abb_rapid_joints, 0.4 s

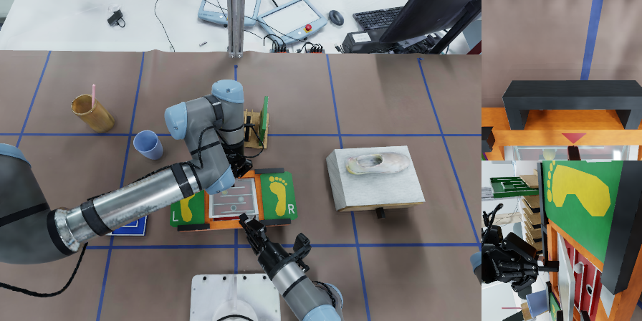R joints -6 -66 86 -10 34 129, 272 -28 103, 76 53 -38, -44 -2 -90, 22. L joints -34 -149 -65 -81 -140 -58, 396 5 71, -50 -2 -87, 5 -100 0, 0. Camera 191 -3 820, 35 -2 -94, -2 -100 2
T_ROB_R: MoveAbsJ [-6.0,-65.8,86.0,-10.4,33.8,129.1], vmax, fine, tool0;
T_ROB_R: g_MoveTo 21.9;
T_ROB_L: MoveAbsJ [-34.2,-148.6,-65.4,-81.4,-140.3,-58.5], vmax, fine, tool0;
T_ROB_L: g_MoveTo 0.0;

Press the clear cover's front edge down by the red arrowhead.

T_ROB_R: MoveAbsJ [-4.3,-64.5,84.7,-10.8,35.5,129.6], vmax, fine, tool0;
T_ROB_R: g_MoveTo 22.4;
T_ROB_L: MoveAbsJ [-34.3,-148.5,-65.8,-80.8,-140.3,-58.3], vmax, fine, tool0;
T_ROB_L: g_MoveTo 0.1;
